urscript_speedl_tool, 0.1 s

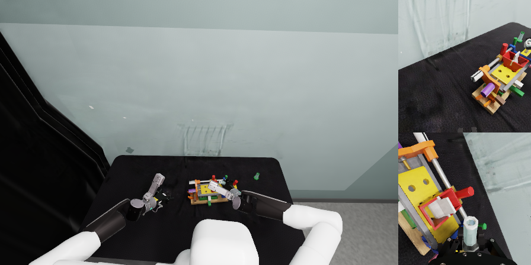R 174 1026 596, -23 58 78, 39 -68 62, 20. L -143 1020 519, 46 62 64, 81 0 -58, 13. Camera 1197, 2 71 70, 100 -3 0

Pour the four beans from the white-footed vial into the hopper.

speedl(in_tool([-0.016, -0.036, 0.021, 0.00, 0.00, 0.00]), a=5) # right
rq_move(255) # right
speedl(in_tool([0.000, 0.000, 0.000, 0.00, 0.00, 0.00]), a=5) # left
rq_move(206) # left
